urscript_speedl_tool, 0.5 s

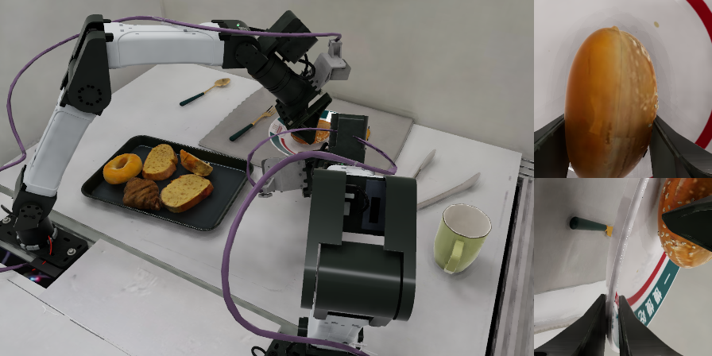R 120 556 680, -20 52 83, -12 -85 51, 6. L 87 539 762, 65 74 17, 25 1 -97, 40. Camera 709, 0 66 75, 100 0 0

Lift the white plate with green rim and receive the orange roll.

speedl(in_tool([0.000, 0.000, 0.000, 0.00, 0.00, 0.00]), a=5) # right
rq_move(255) # right
speedl(in_tool([0.002, 0.000, -0.001, 0.00, 0.01, 0.00]), a=5) # left
rq_move(44) # left
